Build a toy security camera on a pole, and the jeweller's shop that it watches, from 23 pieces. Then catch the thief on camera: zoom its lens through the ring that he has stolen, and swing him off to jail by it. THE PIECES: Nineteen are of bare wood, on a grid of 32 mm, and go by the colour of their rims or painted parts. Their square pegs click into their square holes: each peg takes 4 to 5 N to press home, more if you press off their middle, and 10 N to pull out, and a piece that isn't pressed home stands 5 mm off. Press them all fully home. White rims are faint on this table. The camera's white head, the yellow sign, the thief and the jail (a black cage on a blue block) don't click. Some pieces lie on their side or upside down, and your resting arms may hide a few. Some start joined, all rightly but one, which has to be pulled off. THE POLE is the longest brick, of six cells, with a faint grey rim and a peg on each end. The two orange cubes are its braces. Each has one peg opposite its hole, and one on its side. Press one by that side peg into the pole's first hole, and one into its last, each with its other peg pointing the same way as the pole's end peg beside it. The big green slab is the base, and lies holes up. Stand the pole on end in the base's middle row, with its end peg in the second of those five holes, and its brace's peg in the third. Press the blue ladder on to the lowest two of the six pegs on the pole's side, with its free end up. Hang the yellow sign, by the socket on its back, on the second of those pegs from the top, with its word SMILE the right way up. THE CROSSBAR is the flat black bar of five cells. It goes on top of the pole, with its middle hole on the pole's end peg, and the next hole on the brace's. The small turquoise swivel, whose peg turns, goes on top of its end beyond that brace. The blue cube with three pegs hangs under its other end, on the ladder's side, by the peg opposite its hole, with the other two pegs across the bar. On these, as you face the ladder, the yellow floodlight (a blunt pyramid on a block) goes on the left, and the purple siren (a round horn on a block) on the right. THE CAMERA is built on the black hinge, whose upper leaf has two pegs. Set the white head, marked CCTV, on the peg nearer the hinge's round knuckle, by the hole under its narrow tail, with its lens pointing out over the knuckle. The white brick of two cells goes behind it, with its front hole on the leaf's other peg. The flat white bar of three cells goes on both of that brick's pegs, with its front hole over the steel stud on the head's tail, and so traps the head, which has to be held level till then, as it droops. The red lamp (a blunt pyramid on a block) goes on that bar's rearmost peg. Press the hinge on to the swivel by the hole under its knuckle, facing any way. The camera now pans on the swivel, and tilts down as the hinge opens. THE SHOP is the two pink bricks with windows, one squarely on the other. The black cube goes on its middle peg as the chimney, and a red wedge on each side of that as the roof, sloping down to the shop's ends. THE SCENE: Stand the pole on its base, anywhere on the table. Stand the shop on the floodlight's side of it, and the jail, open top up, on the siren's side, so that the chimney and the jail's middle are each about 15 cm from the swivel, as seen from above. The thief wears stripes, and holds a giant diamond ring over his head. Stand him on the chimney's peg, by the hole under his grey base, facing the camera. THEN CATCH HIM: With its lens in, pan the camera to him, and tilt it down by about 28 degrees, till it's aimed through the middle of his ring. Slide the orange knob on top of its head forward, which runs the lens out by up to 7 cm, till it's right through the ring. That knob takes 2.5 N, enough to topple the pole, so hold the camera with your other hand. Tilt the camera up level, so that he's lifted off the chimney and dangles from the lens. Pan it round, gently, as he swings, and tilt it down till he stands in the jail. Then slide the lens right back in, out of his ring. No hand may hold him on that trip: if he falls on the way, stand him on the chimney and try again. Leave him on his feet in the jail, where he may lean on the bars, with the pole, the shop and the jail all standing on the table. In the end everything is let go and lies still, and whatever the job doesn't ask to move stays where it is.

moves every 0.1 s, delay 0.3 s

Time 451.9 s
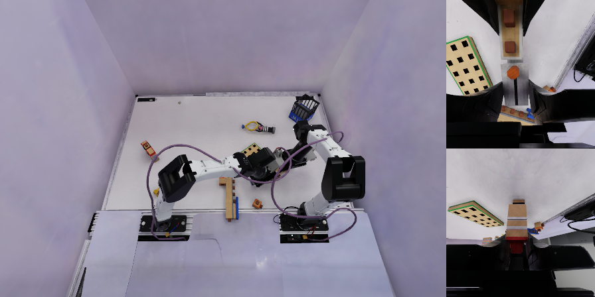C559 R561718350476596489536498407031 L541723341553582522539499408050

R499509499495500499490
R500511498494500499490
R501514498493500498490
R502514498494499498490
